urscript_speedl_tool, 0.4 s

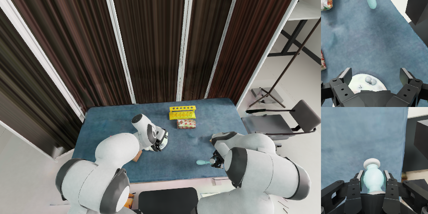R 333 1090 410, -37 93 2, -9 -1 -100, 34. L -8 976 496, 42 91 0, -44 20 -88, 85. Camera 1152, -2 76 64, 100 3 0

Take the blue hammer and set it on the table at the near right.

speedl(in_tool([0.012, 0.000, 0.025, 0.00, 0.00, 0.00]), a=5) # right
rq_move(243) # right
speedl(in_tool([0.000, 0.000, 0.000, 0.00, 0.00, 0.00]), a=5) # left
rq_move(0) # left
